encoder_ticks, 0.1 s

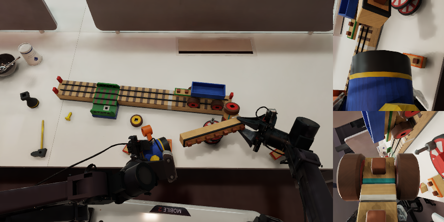R joints -13 74 41 -6 -69 72, 321 -210 188, 48 84 -25, -42 -3 -91, 31. L joints -73 63 61 -48 -36 25, 188 63 226, 68 -34 -66, -74 -25 -63, 64. Camera 15 5 878, 43 4 -90, 8 -100 0
1904,2889,2514,1985,1266,2870,31,1216,2767,2743,1506,1639,2327,64

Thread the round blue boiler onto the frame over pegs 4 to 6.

1904,2889,2514,1985,1266,2870,0,1198,2781,2761,1545,1604,2384,24
